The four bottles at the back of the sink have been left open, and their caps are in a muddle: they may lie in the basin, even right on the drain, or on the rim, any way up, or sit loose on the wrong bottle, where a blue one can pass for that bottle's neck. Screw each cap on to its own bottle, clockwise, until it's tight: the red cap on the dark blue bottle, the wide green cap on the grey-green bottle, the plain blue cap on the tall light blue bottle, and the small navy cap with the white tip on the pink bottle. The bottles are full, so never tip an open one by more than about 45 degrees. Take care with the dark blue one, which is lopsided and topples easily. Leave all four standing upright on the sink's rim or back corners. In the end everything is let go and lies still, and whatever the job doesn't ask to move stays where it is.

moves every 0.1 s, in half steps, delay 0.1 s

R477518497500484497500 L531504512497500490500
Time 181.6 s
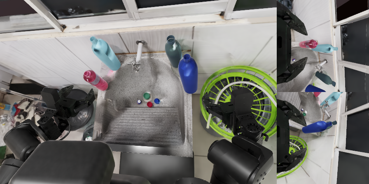C570 R538687307484559579598501519095e519675188 L399684318517556581598501479095e367674201

R453534492501470493500 L560510524498500480500
R420564479500454490500 L601514540496502469491e544526547
R397578470501442488500e545454426 L620522545490502464491e550526556
R387582460505444494500e552446426 L632530545485506463486
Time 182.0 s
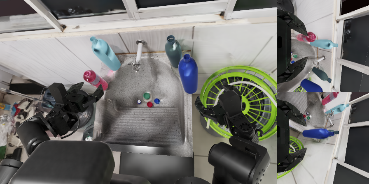C570 R526693307468557575590494543095e520671182 L413687323525556579597485480093e373678206

R388578451511448493500 L632534545483508464489
R386564444517460501500 L623550530472514468488
R387548443524468508500e509460449 L614562520465518473492e538506591
R385526446525476520500e513466464 L568572500457524490489e513496607
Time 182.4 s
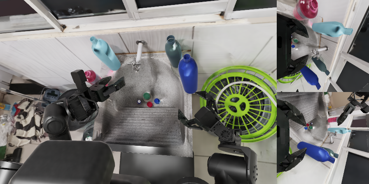C570 R503703300445548568570482569095e525664171 L439696330545560566588459478078e386681221

R382514446523476526500 L528588476452534506492
R391484481507470533500 L496596472458530518488
R405464515490464535500e545534573 L483610464461524528491e447476578
R438446538490468525500e555534586 L482628455473512538488e459488529
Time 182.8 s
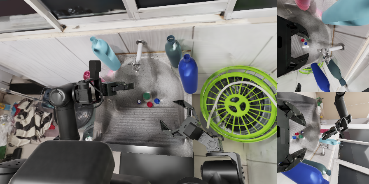C570 R480703293424528559559489580095e527662170 L444715324551579534586456474067e386679239

R463458535489474517500 L488632460488502541491
R483476525494486508500 L502632456501494541488
R495490514 L505634458507488543491
L513630454512486543493e514512455
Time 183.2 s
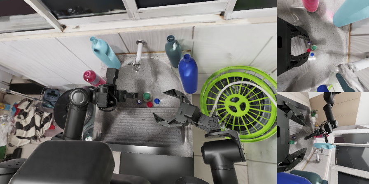C570 R473697298414523546547500588095e534667183 L440742318522593530596483479055e384679239

L513628457517482543500e527508465
L508606461515486537500
L516576467510490526500
L508536486505494514500
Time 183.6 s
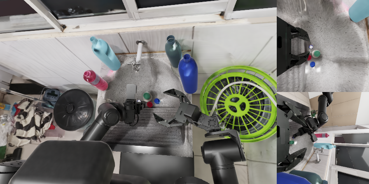C570 R473696298414523546547500588095e535667183 L440766313489589543599515493051e390681232

L507514488e498498509
Le490498510
L498500503
hold
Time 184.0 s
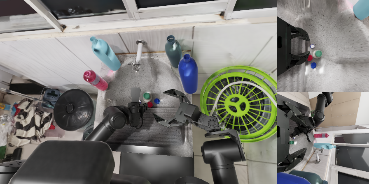C570 R473696298414523546547500588095e535667183 L441768311488590542598517494051e391681232

hold
hold
hold
L499508504500500500489
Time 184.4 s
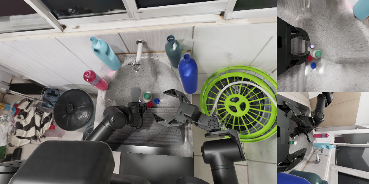C570 R473696298414523546547500588095e535667183 L441768311487590543598517493051e392681232

L498516509500500500489
L496528518500500500491
L497538523e500492543
L493540522500500503500e499490547
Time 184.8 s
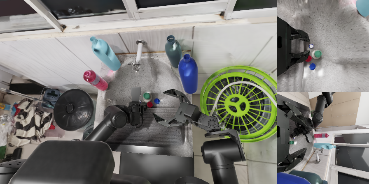C570 R473696298414523546547500588095e535667183 L441772313488590542599516494041e392680235

L489536524
L496524515
L498512509
L499504504499500502476e496496518
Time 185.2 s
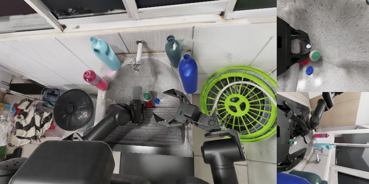C570 R473696298414523546547500588095e535667183 L440779317487590542598517493040e393679241

L500500503499500502476e495496514
L498498506502502501481
L498500503500500500490
L497500500500500500490
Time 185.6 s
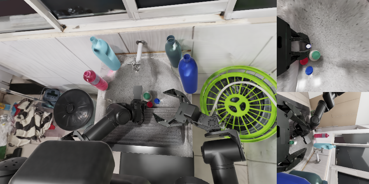C570 R473696298414523546547500588095e535667183 L440779317487590542598518493027e393678243

L499500502500500500490
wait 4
L501478496
L502456491
L517414478501524496490
L529384466501548493490
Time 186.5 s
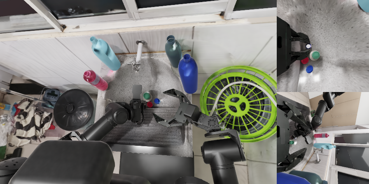C570 R473696298414523546547500588095e535667184 L441772316488590542598518490027e388678243

R496476505488496516500 L537366468503572492490e396476526
R493450509475490532500 L544366466503586490490e401458552
R465438531464488533495 L513360477502576491490
R436440549454488530495 L485358481498562496490
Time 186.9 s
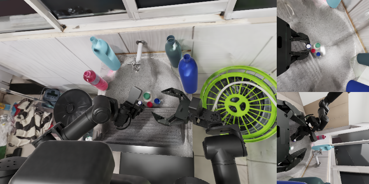C570 R471691299409515539541521589095e535669189 L448747307516591539581510443026e370673247

R398458560460494509493 L448364492496540499490
R380486566467498490495 L426370501492522501490
R368500559484496482494 L404388506489506504490e422418545
R367510561496498479500 L396396510489496507490e406394546
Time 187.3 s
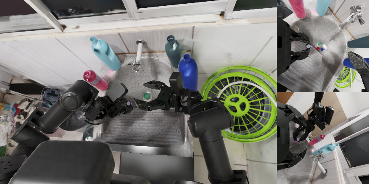C570 R451689309408524531539547579088e531675209 L437721301526593525563503422026e356661256

R367524557516496479494 L382406512491488511490
R367532554530494481500 L383410510489484511490
R372546545540492481500 L384410519490478510490
R374550541552488482500e476494557 L387406528492474507490e430380489
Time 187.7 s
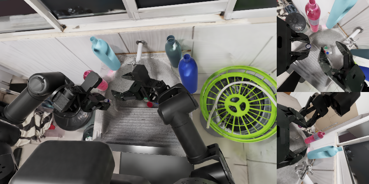C570 R425695322412533534544529585082e520678226 L415702301519597517569499428026e339641261

R404546526544490486500e490490548 L404410549500464503490e442394480
R438540518533492487500 L415410571509454502490
R471520511518496494500 L458430594519444495490
R490508503 L492448615530436491490
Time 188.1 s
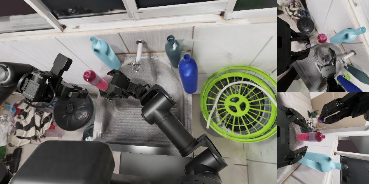C570 R408702327413531538540500592082e517677233 L398684313513596523587500451026e329623258

Re518492516 L510468594527448491490
Re522490520 L513484571522462492490
R503504502 L512504537512480494490
L505516509504494498490e500498500
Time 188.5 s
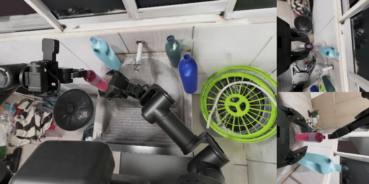C570 R408703327413531538539499592082e519676236 L398677331507589544599500483026e328623257

L503514500e497492500
Re511494511 L498506499
Re511494511
hold
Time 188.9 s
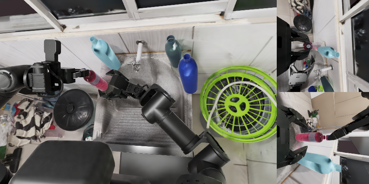C570 R408703327413530538540499592082e519675236 L399679332507589545599500485026e328623257

hold
hold
R485504506
R472508514 L498504499
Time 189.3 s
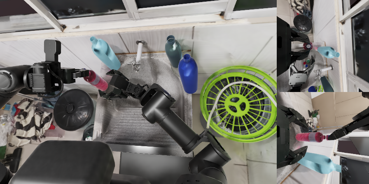C570 R407703327413531538540499592082e519675237 L399679332507589545599500485026e328623257

R448512521 L498504496499500502490
R436514526 L498506496
R444510520499500502500e468486544 L502504497
R461504515e487484540
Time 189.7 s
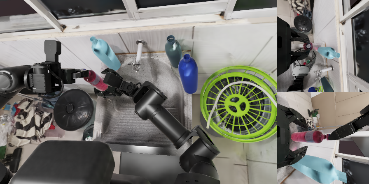C570 R398706331413531538540499592082e512674242 L398680332506589545599501485026e328623257

R485504509501500498460
R495500504501500498460 Le499490502
R497498500500500500466 Le499490502
R499498502500500500482
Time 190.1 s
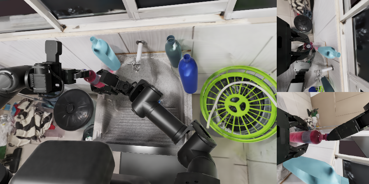C570 R395707333413531538540499592060e511673246 L398680331506589545599501485026e328622257

R499498502500500500482
R500498500500500500482
hold
hold
hold
